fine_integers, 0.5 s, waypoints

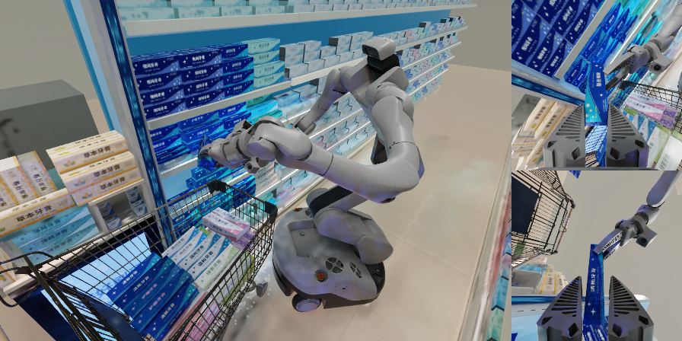R 618 105 1044, 61 63 49, -60 -4 80, 66. L 639 200 1077, 49 -67 -56, -75 1 -66, 54. Base. Camera 559 938 1527, -9 -82 -56, -99 11 0
61782,10485,104389,2159,12173,17402,6582,63882,20021,107709,16521,-22276,14719,5371,0,0,0

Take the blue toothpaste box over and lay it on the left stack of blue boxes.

63420,12158,105883,2162,12144,17419,6638,63884,20023,107720,16574,-22244,14644,3648,-7,-13,1
